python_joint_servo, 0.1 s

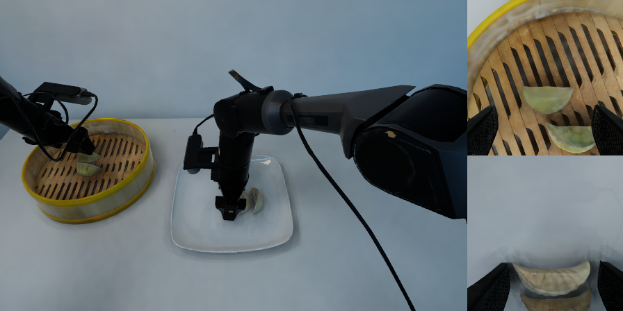R joints 38 129 -96 4 56 -51, 346 1 23, 2 10 -100, 100 -5 1, 69. L joints 13 114 -76 -28 36 49, 461 338 82, 43 -13 -89, -30 -96 0, 74. Camera -27 -13 513, 72 0 -70, -1 -100 -2
right.servo_j([0.671, 2.250, -1.670, 0.066, 0.985, -0.890])
right.gripper.move(0.069)
left.servo_j([0.225, 1.986, -1.327, -0.493, 0.631, 0.854])
left.gripper.move(0.074)

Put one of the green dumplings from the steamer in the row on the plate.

right.servo_j([0.670, 2.255, -1.677, 0.072, 0.998, -0.893])
right.gripper.move(0.070)
left.gripper.move(0.075)
